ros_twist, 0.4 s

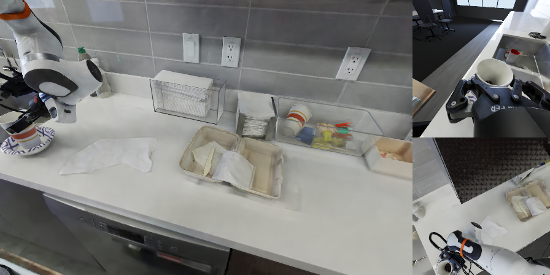R 369 385 274, -35 79 -50, 92 40 0, 80. Camera 26 -362 667, 75 21 -62, 29 -96 3

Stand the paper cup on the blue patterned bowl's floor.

twist: {linear: {x: -0.003, y: -0.002, z: -0.035}, angular: {x: 0.00, y: 0.00, z: 0.00}}
gripper: {position: 0.080}
